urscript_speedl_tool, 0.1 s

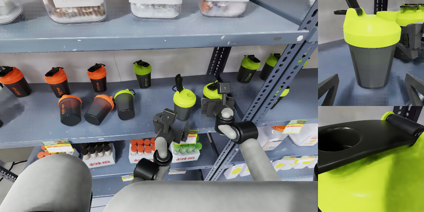R 235 468 495, -7 33 94, 100 -1 8, 79. L 77 470 398, 46 4 89, 89 0 -46, 89. Base. Camera 532, 1 72 70, 100 -1 0

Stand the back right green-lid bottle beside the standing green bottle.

speedl(in_tool([0.004, 0.000, 0.001, 0.00, 0.00, 0.00]), a=5) # right
rq_move(76) # right
speedl(in_tool([0.000, 0.000, 0.000, 0.00, 0.00, 0.00]), a=5) # left
rq_move(0) # left
set_base([0.000, 0.000, 0.00])
